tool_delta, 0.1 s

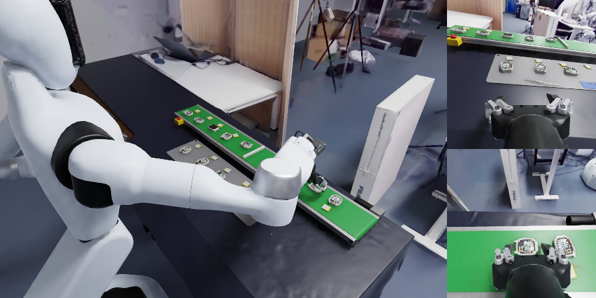R 359 783 861, 45 82 36, 63 0 -78, 65. L -254 819 1044, 74 52 43, 59 -17 -79, 90. Camera 854, 0 58 82, 100 -1 0

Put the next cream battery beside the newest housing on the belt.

R502498492500500500501
